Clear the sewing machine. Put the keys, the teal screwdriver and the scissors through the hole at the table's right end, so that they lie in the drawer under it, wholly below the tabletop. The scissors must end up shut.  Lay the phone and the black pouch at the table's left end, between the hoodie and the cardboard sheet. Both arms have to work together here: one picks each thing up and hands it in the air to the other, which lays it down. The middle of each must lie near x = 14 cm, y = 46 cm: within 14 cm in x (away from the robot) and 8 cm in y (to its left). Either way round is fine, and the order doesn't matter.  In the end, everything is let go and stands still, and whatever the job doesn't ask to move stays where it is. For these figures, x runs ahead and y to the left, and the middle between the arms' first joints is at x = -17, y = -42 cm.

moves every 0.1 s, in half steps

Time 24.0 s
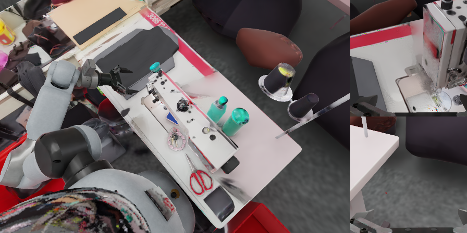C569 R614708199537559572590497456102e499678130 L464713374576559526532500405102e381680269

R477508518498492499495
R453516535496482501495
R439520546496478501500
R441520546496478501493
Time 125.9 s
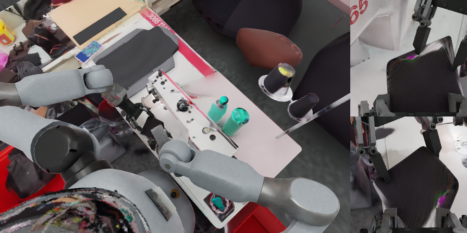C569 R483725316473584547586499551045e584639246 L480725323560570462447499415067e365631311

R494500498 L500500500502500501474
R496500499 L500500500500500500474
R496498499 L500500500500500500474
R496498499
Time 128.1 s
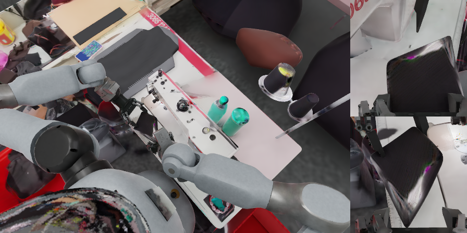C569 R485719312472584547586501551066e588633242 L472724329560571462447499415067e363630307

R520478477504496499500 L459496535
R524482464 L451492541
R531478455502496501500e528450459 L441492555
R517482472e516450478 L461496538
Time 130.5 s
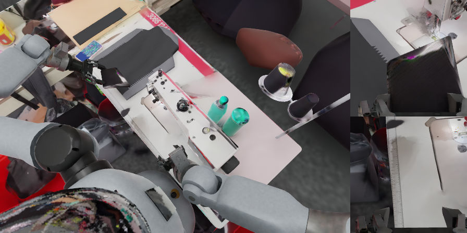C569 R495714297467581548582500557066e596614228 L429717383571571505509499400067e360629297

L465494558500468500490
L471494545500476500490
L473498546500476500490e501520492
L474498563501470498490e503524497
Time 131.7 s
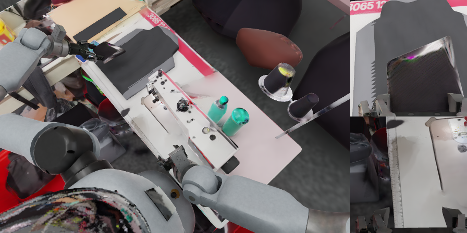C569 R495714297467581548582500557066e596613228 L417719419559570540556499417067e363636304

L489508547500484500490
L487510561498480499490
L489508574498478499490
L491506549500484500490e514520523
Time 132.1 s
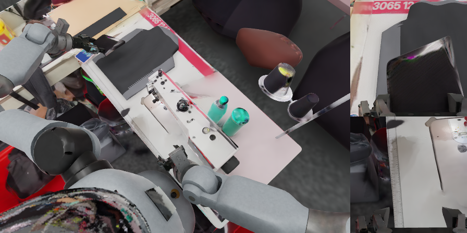C569 R495714297467581548582500557066e596613228 L416720431554571546566499425067e366638310

L489508547500484500490e515522519
L485510560500480500490
L486508575501478498490
L491508549501484498490
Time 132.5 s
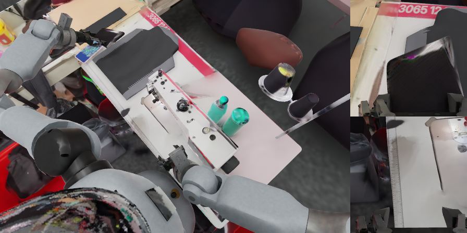C569 R495714297467581548582500557066e596613228 L414721443548570553575499434067e369642316

L485512548500484500490
L485514560498480499490
L487510574500476500490
L488508544500486500490
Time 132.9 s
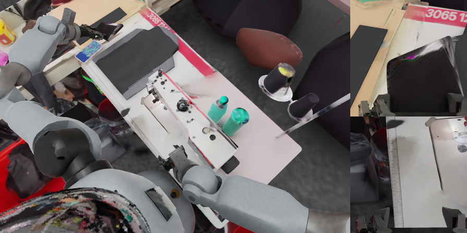C569 R495714297467581548582500557066e596613228 L412723454540570559583499444067e374643323

L490524537498488499490e521490534
L490536551498482499490e531492548
L489530547499486502490
L487540534499490502490
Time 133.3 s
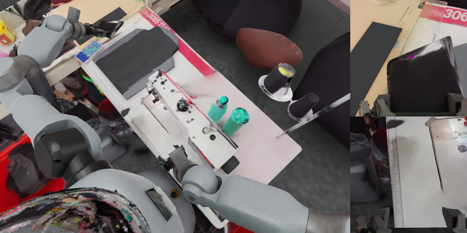C569 R495714297467581548582500557066e596613228 L411729463535571562587499451065e379643331

L490552526500490500490
L493550523500492500477
L495542517500494500478
L494536511500496500478
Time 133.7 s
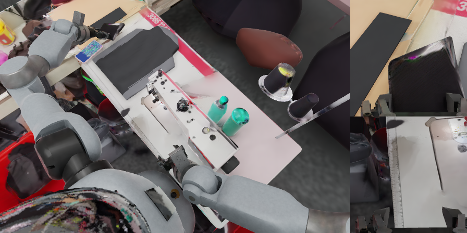C569 R495714297467581548582500557066e596613228 L411738467532571563589499455063e385647335

L496530505
L497524503
L499520504
L499516504500498500490
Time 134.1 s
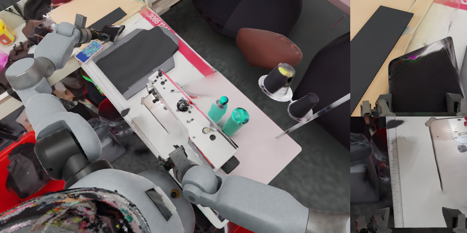C569 R495714297467581548582500557066e596613228 L411743468532571563590499456063e388651336

L499514502
L499512502
L499514502
L499512502501498498490
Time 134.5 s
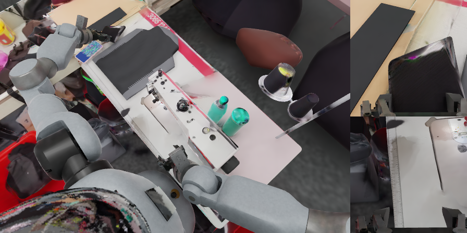C569 R495714297467581548582500557066e596613228 L411745469531571564590500456063e390653337

L500512500
L500508500
hold
hold
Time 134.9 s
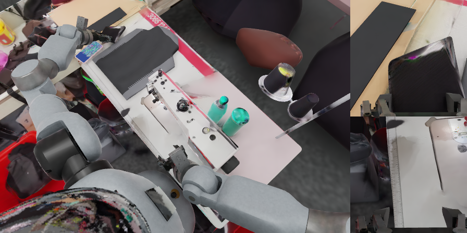C569 R495714297467581548582500557066e596613228 L411746469531570564590499457063e390654337

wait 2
L500506500
L500510500
L498512499
L498510499
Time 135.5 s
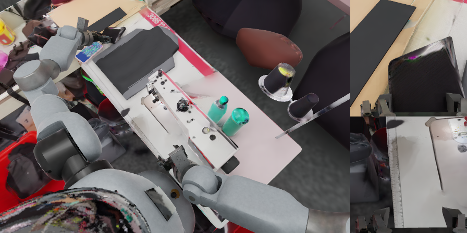C569 R495714297467581548582500557066e596613228 L410747469531570564590499457063e391655337

L498508499
L500510500
L500510500
L500510500
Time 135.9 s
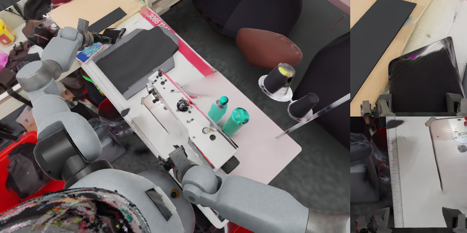C569 R495714297467581548582500557066e596613228 L410749469531570564590499457063e393656338

L500510500
L500510500
L499512497
L497516495
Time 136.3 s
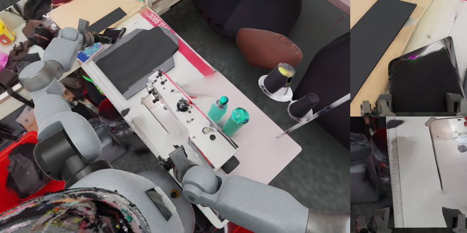C569 R495714297467581548582500557066e596613228 L411750470532569565590499457063e394657338

L500500500
L500500500500500500490
hold
hold
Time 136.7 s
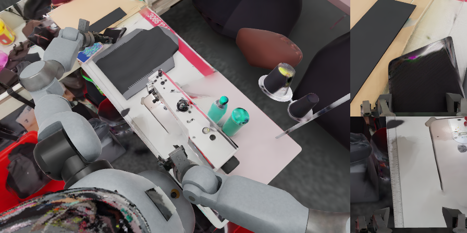C569 R495714297467581548582500557066e596613228 L411750470532569565590499457063e394657338

hold
hold
L498502499500500500514
L498502499500500500512
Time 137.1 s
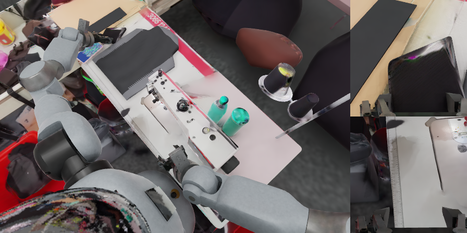C569 R495714297467581548582500557066e596613228 L411750470531569565590499457068e394657338

L500502500500500500510
L503500499
hold
hold
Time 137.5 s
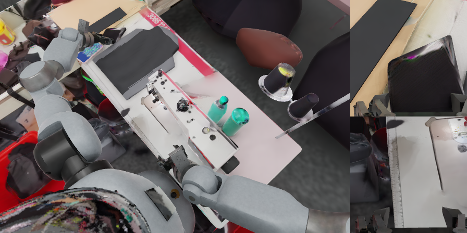C569 R495714297467581548582500557066e596613228 L410750470532569565590499457074e394657338

hold
L501474498
L499448497
L489428482
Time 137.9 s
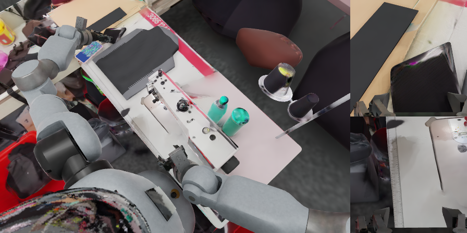C569 R495714297467581548582500557066e596613228 L409743469531569565591499458074e389652336

L485424462
L482430446
L488424446
L496452467
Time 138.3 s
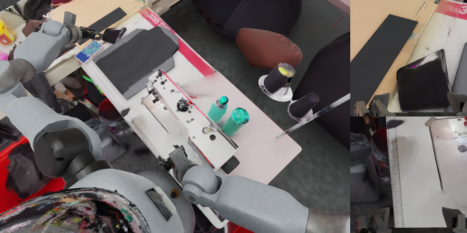C569 R495714297467581548582500557066e596613228 L405730460531569565590499457074e376641327

L504484489
L504498499
hold
hold
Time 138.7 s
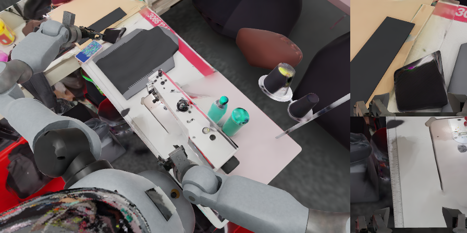C569 R495714297467581548582500557066e596613228 L405729459532569565590499457074e375641325

hold
hold
hold
hold
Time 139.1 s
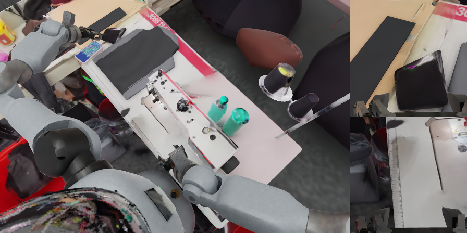C569 R495714297467581548582500557066e596613228 L405729459532569565590499457074e375640325

hold
hold
hold
hold
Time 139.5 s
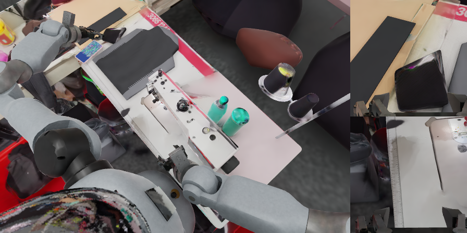C569 R495714297467581548582500557066e596613228 L405729459532569565590499457074e375640325

hold
hold
hold
hold
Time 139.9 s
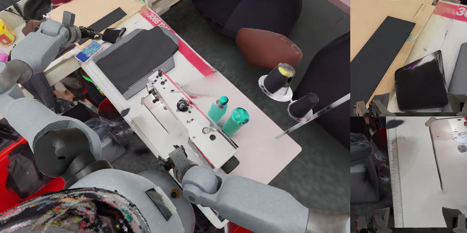C569 R495714297467581548582500557066e596613228 L405729459532569565590499457074e375640326

done
